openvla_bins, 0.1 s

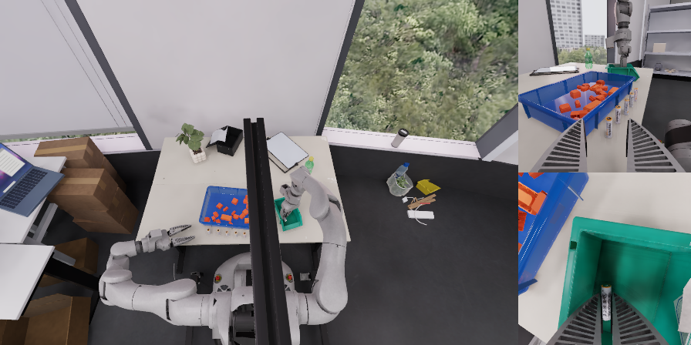R 146 259 1468, -17 65 74, 85 -28 44, 12. L -366 318 1332, 87 -17 47, 42 75 -51, 59. Camera 1378, 2 -57 -82

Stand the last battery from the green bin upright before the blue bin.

129 119 115 128 128 128 12 128 128 128 128 128 128 126
